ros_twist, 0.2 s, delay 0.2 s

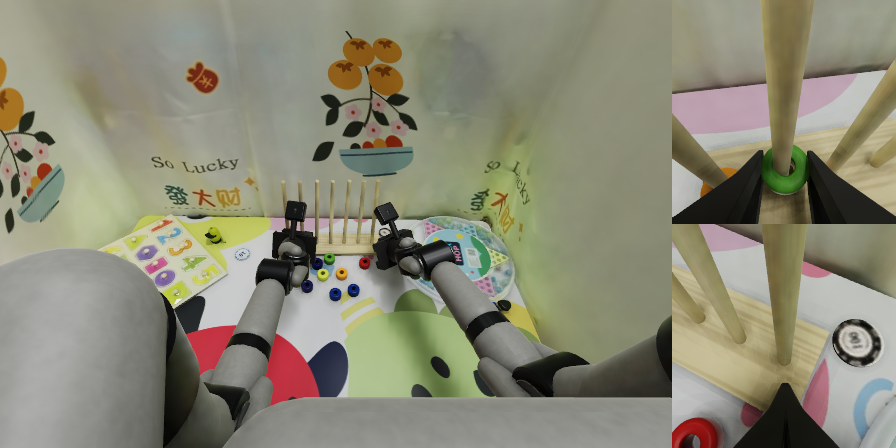R 618 -53 23, 66 35 -66, 47 -88 0, 0. L 637 140 42, 86 -15 -49, -17 -99 -1, 27. Base. Camera 67 60 667, 70 0 -71, 0 -100 1

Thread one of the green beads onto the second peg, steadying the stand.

right_twist: {linear: {x: 0.000, y: -0.001, z: 0.001}, angular: {x: 0.00, y: 0.00, z: 0.00}}
right_gripper: {position: 0.000}
left_twist: {linear: {x: 0.012, y: 0.013, z: 0.020}, angular: {x: -0.02, y: -0.03, z: 0.00}}
left_gripper: {position: 0.024}
cmd_vel: {linear: {x: 0.000, y: 0.000}, angular: {z: 0.00}}
